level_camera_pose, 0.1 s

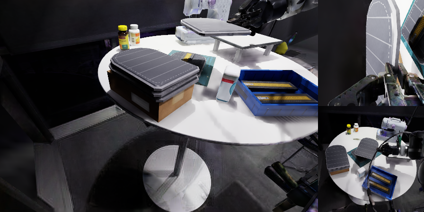R 249 103 576, -93 31 -20, 31 95 4, 15. Camera 273, 2 63 78, 100 -4 0
R562526394407531480531595504015

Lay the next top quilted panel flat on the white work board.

R571525399406533496533595502000
